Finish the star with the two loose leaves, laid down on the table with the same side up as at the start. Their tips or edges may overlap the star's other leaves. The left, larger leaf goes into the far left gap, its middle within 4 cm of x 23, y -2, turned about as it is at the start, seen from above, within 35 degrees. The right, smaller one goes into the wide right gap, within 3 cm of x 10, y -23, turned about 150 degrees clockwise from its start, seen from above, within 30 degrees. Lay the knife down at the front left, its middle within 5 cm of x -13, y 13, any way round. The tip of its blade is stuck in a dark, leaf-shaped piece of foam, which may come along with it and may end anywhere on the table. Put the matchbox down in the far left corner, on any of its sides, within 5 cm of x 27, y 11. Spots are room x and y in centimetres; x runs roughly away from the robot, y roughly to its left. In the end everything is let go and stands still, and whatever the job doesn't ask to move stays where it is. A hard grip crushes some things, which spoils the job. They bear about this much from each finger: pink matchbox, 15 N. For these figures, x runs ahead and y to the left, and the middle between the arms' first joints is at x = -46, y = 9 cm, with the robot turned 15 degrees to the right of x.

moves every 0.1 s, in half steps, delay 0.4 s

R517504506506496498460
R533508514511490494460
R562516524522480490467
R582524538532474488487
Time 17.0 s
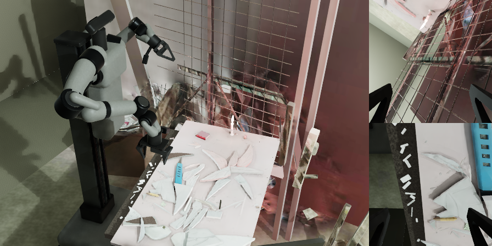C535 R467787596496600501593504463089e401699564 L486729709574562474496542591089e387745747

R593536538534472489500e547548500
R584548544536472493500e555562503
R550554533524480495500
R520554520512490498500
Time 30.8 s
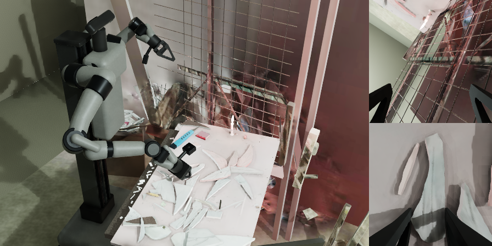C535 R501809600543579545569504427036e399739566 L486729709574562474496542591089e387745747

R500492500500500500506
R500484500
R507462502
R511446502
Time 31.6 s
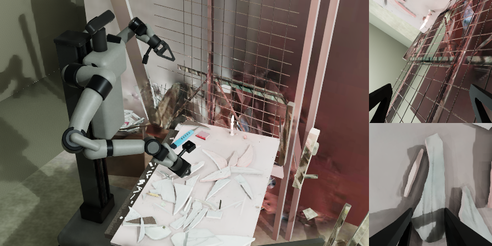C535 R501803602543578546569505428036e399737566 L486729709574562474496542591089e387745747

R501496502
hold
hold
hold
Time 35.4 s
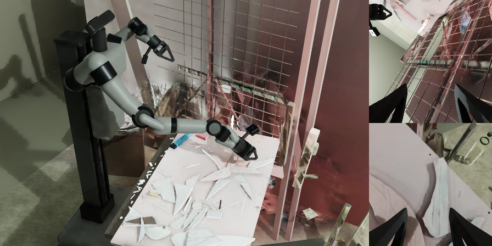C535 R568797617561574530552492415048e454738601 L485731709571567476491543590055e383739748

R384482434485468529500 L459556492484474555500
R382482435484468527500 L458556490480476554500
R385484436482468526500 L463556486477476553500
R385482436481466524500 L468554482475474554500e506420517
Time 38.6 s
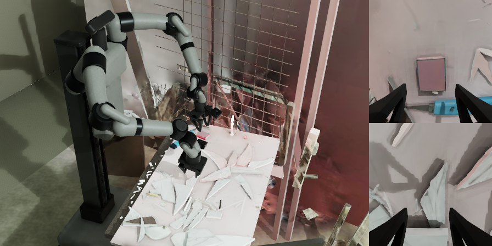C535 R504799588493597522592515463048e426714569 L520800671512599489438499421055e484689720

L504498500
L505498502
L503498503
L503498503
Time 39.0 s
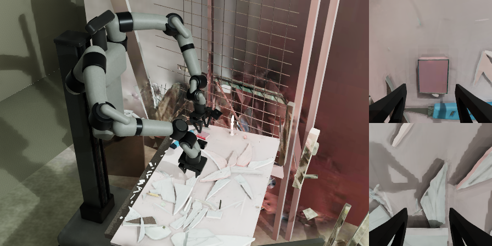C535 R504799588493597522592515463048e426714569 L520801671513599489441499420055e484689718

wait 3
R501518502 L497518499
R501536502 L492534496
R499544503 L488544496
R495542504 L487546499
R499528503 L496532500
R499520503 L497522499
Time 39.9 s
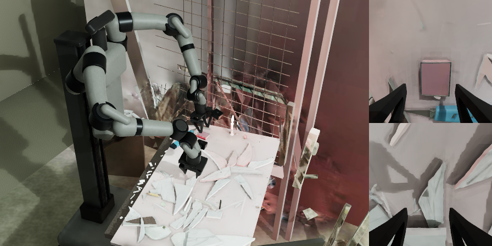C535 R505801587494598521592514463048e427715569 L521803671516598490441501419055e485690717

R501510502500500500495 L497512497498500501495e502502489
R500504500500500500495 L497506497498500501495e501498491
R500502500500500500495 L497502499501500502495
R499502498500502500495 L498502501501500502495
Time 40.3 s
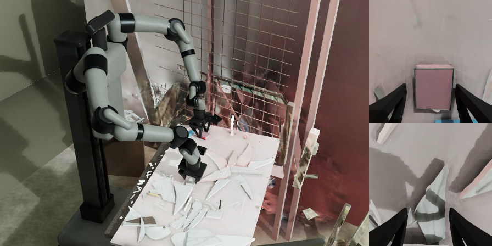C535 R504807588493597522592515463048e428718570 L520809671515598490442501419055e486694715

R499502498500502500495 L498502501500500500495
R497502499500500500495 L500502500500500500495
R500502500500500500495 L498504501500500500495
R500502500500500500495 L496504501501500502495
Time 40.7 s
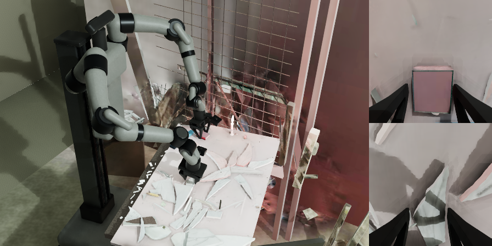C535 R505808588493597522592514463041e428719570 L520809670515598490442500419049e486694714

R500500500500500500495 L496502501501500502495
R500500500500500500495 L498502501500500500495
R500500500500500500495 L498500501
R500500500500500500508 L496500500
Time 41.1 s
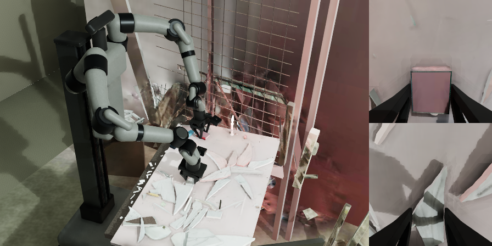C535 R504808588493597522592514463037e428719570 L520809670515598490442500419042e486694713

L496502500
hold
L496502500
hold
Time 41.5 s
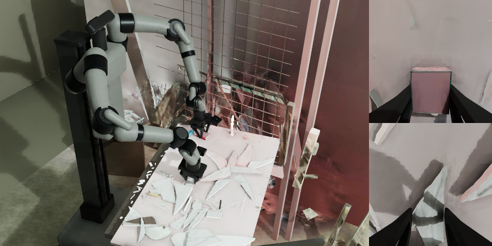C535 R504808588493597522592514463037e428719570 L520809670515598490442500419039e486694713

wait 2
R502500506 L499492503
R502498512 L499484503
R505496519 L499462492
R506494521 L505442485
R506472523 L509440479
R506450523 L508450476
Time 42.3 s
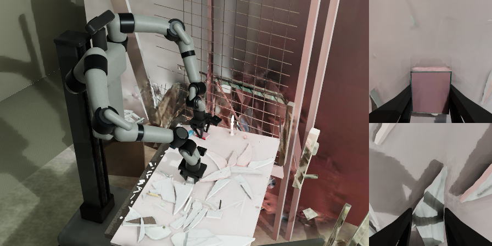C535 R505808588494597522592514464037e428719570 L519809670515598490441500419039e486692714

R507442519 L504472482
R502446512 L500486489
R498470505 L497494492
R495488504 L497496492
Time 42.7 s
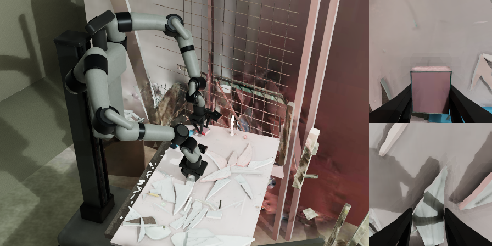C535 R506804593494597522592514464037e428718570 L520800669515598491442501418039e485688714

R494498502 L495496493
R493500505 L496498495
R493500505 L499498496
R493500505
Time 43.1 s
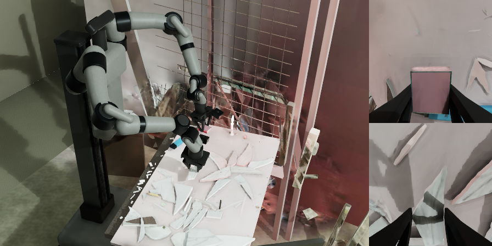C535 R508797594495598521592512464037e429714570 L521799669516598491442501418039e484686713

R494500502
hold
hold
hold
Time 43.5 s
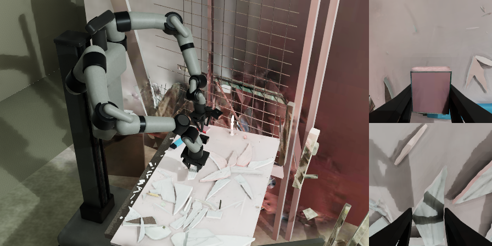C535 R507797594495597522592513464037e428714570 L520799668515598491442501419039e484686713

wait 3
L500498496502506499500
L501498491504512499500
L505494479507528495500
L510490471510540492500
L515484458511550490500
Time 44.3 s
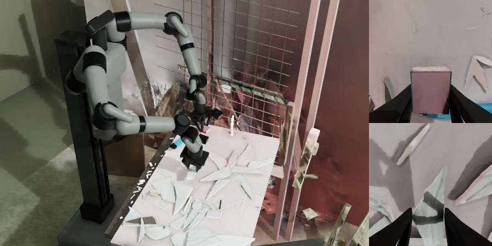C535 R507797594494597522592514464037e428714570 L520799668514599491441501419039e484686712

L513484455512558487500
L513486455513560484500
L513484455513560483500
L513484455509558484500
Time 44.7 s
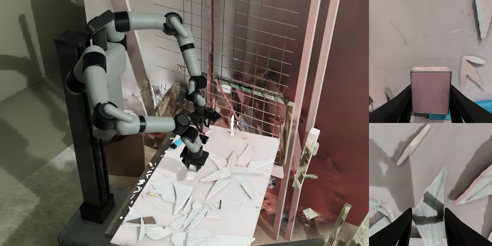C535 R507797594494597522592514464037e428714570 L521796662517598492423508437039e484684707

L513484455506558483500
L509488460503550486500
L505490466502540489500
L501494478502526493500e505504507
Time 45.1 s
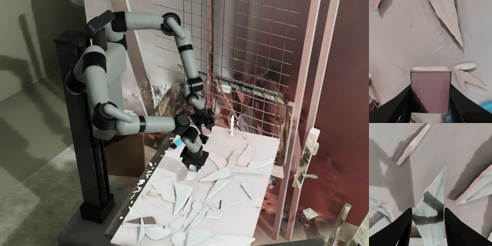C535 R507797594494597522592514464037e428714570 L524793653525597493406522476039e482681698

L499498485500516496500e508510516
L495502491499508498500
L499504503502506499500
L497504503
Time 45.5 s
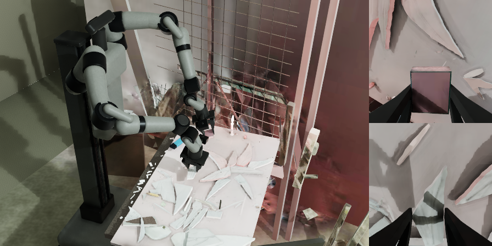C535 R507797594494597522592514464037e428714570 L526791646531594487405532505039e481679695

L499504503e503506509
L499504503e503506509
L497506503
L494504500
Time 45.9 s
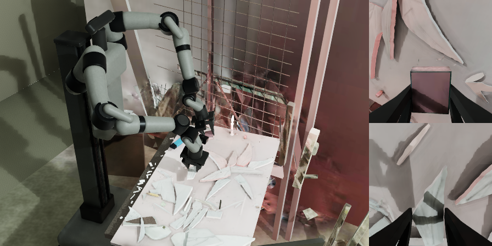C535 R507797594494597522592514464037e428714570 L526790644532594485406533508039e482679696

L496504500
hold
hold
hold
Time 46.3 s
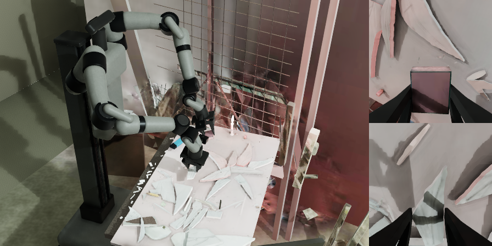C535 R507797594494597522592514464037e428714570 L526790645532594486406533509039e482680696

hold
hold
hold
R517498494502510499500 L509500501498498501500
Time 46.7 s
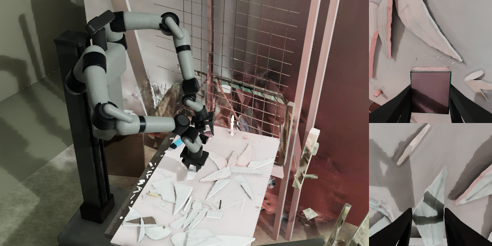C535 R507797594494597522592514464037e429715570 L525791645531594486406533509039e482680697

R533498486504520499500 L520500501496496500500
R569496468507542495500 L540504504494492500500
R594498459510558492500 L557504505493488498500
R607502454511568490500 L573508507490484497500
R611504459513568489500 L579510507489484498500e517540513
R603504466511570490500 L589514510487482499500e519546510
R595504474509570490500 L595516514487478499500
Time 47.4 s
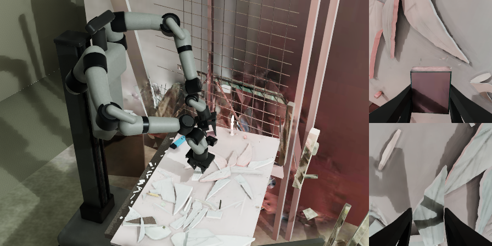C535 R519795587504597526579513441037e434718573 L532792645532594484406533504039e484683698

R572508486508568493500 L597516515487478499500
R551510498508570497500 L595516510487480499500
R532516507511570500500 L585514500486484497500
R526516514511570500500 L579516501488484496500
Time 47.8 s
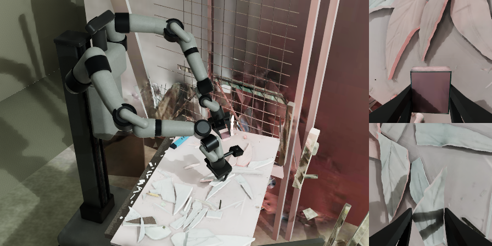C535 R539794576526593525541513410037e447724583 L550793647536591480407534488039e487690698

R517520517513570500500 L567518503490486497500
R512522521513568501500 L560514501492486496500
R508522523517568500500 L548512497493490498500
R512514526516568498500 L542510493493492498500
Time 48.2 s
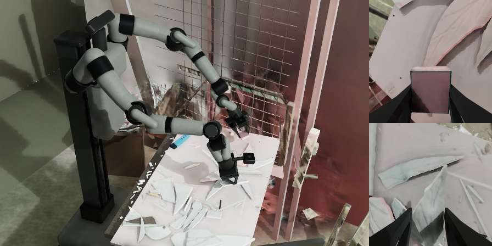C535 R548793572539591512490517402037e456727595 L569795650541588477410534472039e488700694

R515506524517564494500 L531508493495494498500
R508508523517558494500 L521510492496496500500
R503508514514554493500 L517512489496498500500
R501504515512548493500 L514516491497496499500e530508534
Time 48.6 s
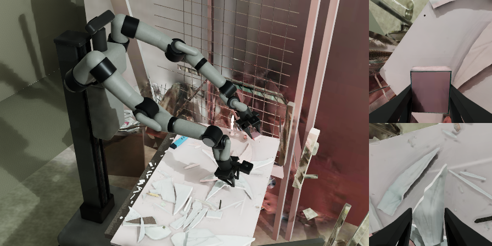C535 R549796573542591500443526422037e461730607 L581796651545586476414535462039e488708685

R506488511515544488500 L517520489e537522565
R503486503515544484500 L532516518500492496500e528540560
R493512488512542485500 L533520531500492496500e516548543
R486536484510538488500e496492500 L514534520
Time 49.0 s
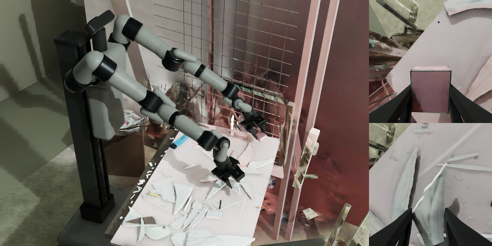C535 R547800574544589493418537455037e465727618 L583799647545585473414533460039e488714679

R485550495509522495500e493498481 L495540504
R498538501 L493532494
R506512493 L494516489
R499508498 L498502490
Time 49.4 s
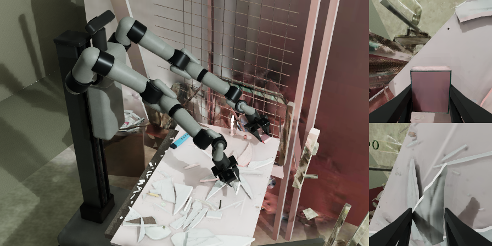C535 R547801572551585487414550486037e466721622 L590801652549584475417535457039e492720688

R498504501500500500514 L497498492500500500519
R499502503500500500512 L499496492500500500519
R499502503500500500508 L500496496500498500512
R498504501e497492492 L500496496
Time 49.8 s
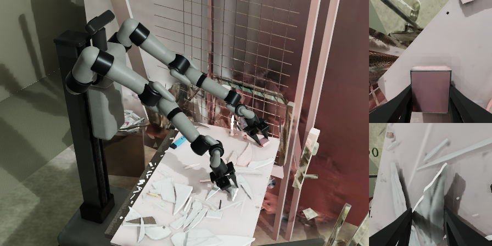C535 R547805572552585487414550487037e465721619 L589806652548584475417534457039e492725689

R497506503e497492492 L500496496
R501502504
R501498497
hold
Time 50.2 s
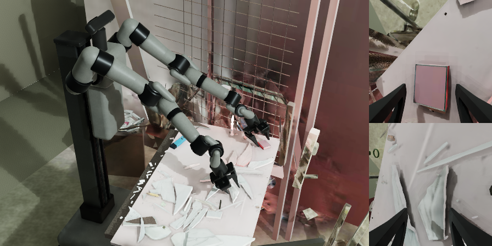C535 R546805572552585487414550488047e465721619 L589806651547585475417534456056e492725689

hold
hold
hold
hold
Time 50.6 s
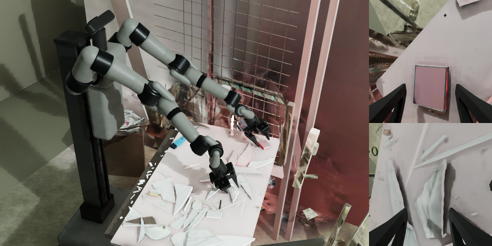C535 R547806573552585488414550488047e465720619 L589806651547585475417534456056e492725689

hold
R500482500 L500480500501500504500
R501464502 L500462500502498506500
R487440500 L504430494505498507500
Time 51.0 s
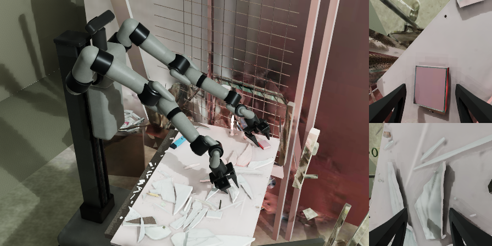C535 R546806573552585487414550487047e465720619 L589806651547584475417534456056e492724689

R474428510 L502416489505498509500
R460424513e501432561 L502426482502500506500
R453422517e496428559 L501442480501500504500
R466434511 L498476494
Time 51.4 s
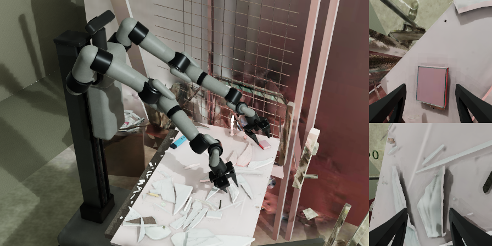C535 R545800571551585486414550488047e465716623 L589799651545586478416532455056e492719687

R482448504 L494502502
R490480508 L497506503
R493500511 L497506503
R496506506 L499504503
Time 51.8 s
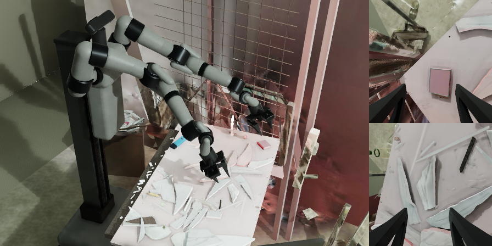C535 R535787572551585485414550488047e465706632 L589787647543588479416531455056e492711684

R497504503 L499506503
R497504503
R498504505 L498504501
R497504503
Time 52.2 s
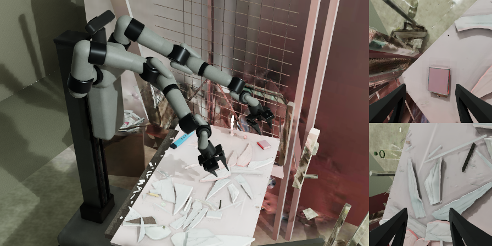C535 R535783572552584485415551487047e465703635 L589787648542588479416530455056e492711684

R496504501
hold
hold
hold
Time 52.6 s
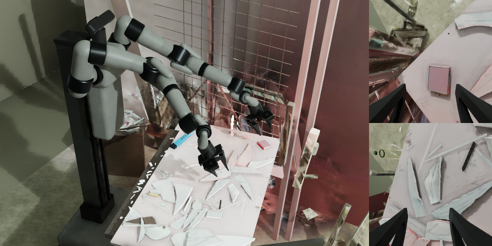C535 R535783573552584486415551487047e465703635 L589788648542588480416530455056e492711684

hold
hold
hold
hold
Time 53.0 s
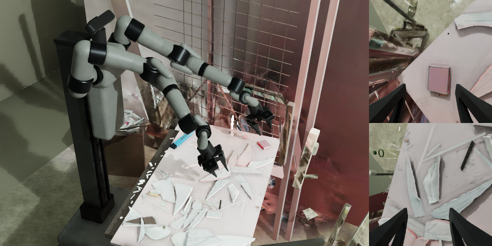C535 R535784573552584486415551487047e465703635 L589788648542588480416530455056e492711684

hold
hold
hold
hold
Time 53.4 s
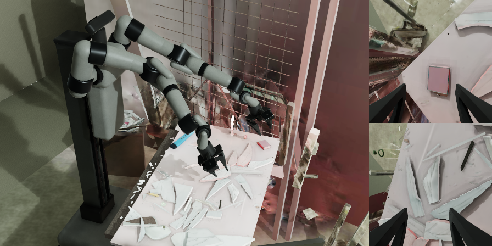C535 R534784573552584486415551487047e465703635 L589788648542588480416530455056e492711684

hold
hold
hold
hold
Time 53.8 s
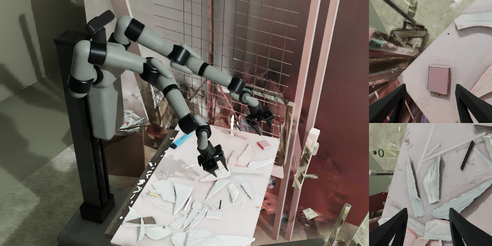C535 R534784573552584486415551487047e465703635 L589788648542588480416530455056e492711684

done
